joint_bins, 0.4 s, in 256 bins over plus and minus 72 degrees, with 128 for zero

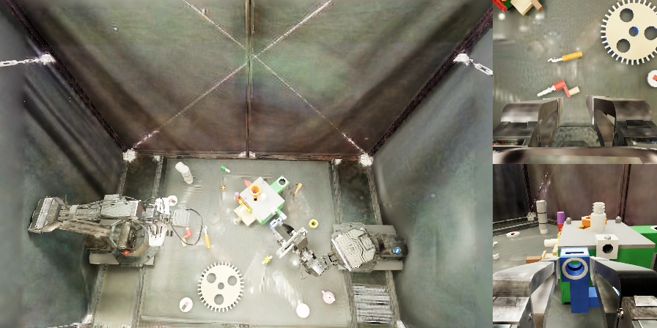R joints 25 25 57 73 -88 -6, 64 -122 103, 73 68 0, 68 -73 -2, 28. L joints 0 -38 27 0 84 0, 2 254 275, 0 -29 -96, -100 0 0, 24. Camera -223 0 1250, 44 0 -90, 2 -100 1

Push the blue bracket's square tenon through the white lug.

125 126 135 125 127 133 0 128 128 128 128 128 128 106
